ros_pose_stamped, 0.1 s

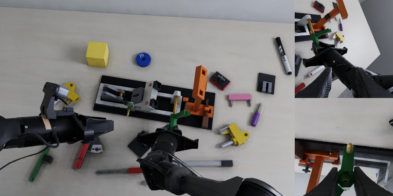R 296 -54 67, 70 -16 -70, 7 99 -15, 20. L 218 104 296, 34 -80 -49, -37 -59 72, 31. Camera -1 -14 951, 40 4 -91, 10 -99 0
right_pose: {position: {x: 0.2961, y: -0.0537, z: 0.0669}, orientation: {x: 0.005, y: 0.921, z: -0.085, w: 0.380}}
right_gripper: {position: 0.0197}
left_pose: {position: {x: 0.2177, y: 0.1038, z: 0.2961}, orientation: {x: 0.858, y: -0.088, z: 0.245, w: 0.443}}
left_gripper: {position: 0.0313}

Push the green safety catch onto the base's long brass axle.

right_pose: {position: {x: 0.3002, y: -0.0538, z: 0.0668}, orientation: {x: 0.003, y: 0.921, z: -0.086, w: 0.380}}
right_gripper: {position: 0.0000}
left_pose: {position: {x: 0.2178, y: 0.1038, z: 0.2964}, orientation: {x: 0.858, y: -0.088, z: 0.246, w: 0.443}}
left_gripper: {position: 0.0319}
